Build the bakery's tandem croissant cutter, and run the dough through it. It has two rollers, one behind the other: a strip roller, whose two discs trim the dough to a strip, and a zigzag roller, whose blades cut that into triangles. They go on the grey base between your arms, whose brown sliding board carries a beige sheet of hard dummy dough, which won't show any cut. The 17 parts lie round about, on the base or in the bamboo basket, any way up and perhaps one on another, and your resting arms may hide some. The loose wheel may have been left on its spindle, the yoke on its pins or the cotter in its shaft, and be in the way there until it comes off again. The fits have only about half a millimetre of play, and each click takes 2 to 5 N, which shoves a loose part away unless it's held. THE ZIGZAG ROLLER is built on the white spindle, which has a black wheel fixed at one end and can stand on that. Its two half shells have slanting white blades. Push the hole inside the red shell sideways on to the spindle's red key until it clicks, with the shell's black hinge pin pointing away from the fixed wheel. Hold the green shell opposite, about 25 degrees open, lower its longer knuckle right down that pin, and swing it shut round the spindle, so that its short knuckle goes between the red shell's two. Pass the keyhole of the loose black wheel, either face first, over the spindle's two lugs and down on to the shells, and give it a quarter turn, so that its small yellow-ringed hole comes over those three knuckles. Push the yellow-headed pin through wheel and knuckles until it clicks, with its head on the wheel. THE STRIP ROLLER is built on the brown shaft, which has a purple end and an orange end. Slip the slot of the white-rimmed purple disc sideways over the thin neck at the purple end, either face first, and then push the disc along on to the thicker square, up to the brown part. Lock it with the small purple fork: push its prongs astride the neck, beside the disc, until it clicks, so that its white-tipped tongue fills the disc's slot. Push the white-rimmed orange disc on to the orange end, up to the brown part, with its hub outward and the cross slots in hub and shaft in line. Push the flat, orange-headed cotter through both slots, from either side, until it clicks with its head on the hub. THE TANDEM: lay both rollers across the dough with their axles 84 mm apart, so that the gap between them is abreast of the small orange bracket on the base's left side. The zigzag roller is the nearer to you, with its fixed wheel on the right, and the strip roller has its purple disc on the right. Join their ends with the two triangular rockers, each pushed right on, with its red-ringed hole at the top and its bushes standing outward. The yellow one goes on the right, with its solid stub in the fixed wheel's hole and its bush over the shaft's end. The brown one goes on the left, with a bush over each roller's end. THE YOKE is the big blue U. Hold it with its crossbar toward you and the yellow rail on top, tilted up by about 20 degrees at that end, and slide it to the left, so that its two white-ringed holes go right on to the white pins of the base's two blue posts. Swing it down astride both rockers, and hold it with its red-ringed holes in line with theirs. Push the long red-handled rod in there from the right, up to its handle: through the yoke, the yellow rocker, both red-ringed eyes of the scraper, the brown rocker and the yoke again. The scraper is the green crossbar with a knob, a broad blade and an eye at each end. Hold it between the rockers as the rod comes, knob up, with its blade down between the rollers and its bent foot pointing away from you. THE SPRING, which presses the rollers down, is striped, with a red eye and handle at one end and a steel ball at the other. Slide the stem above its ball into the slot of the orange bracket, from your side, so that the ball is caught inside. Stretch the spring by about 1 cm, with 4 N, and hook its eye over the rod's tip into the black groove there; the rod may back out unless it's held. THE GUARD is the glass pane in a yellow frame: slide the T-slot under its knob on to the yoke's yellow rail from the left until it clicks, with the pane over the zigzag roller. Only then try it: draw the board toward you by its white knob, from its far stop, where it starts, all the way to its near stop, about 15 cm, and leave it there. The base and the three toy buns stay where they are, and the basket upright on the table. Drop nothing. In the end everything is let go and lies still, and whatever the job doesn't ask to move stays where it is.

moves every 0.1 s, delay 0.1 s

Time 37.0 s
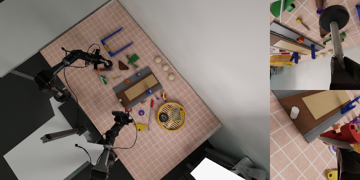C582 R490822256542574553589455493002 L449811349568573499512490599014

R491485518500492495499 L514496467503516497490
R490486518499491494499 L513497464502516497490
R487488519498491494499 L512498461502518497490
R488490516498493495499 L509500464501516498490
